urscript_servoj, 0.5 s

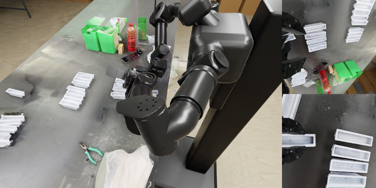R joints 96 -142 -50 -128 -118 -3 -61, 293 -68 39, 31 10 -94, 35 -94 2, 28. L joints 53 106 32 -149 137 -8 25, 359 68 268, 46 -62 -64, -10 -75 65, 59. Camera 82 711 893, 20 -65 -73, -96 -29 0
servoj([1.6822, -2.4814, -0.8744, -2.2271, -2.0588, -0.0567, -1.0639]) # right
rq_move(185) # right
servoj([0.9320, 1.8457, 0.5652, -2.5965, 2.3876, -0.1427, 0.4370]) # left
rq_move(108) # left

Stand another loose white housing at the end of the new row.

servoj([1.5595, -2.4090, -0.9318, -2.3826, -2.1716, -0.0070, -1.1406]) # right
rq_move(204) # right
rq_move(107) # left
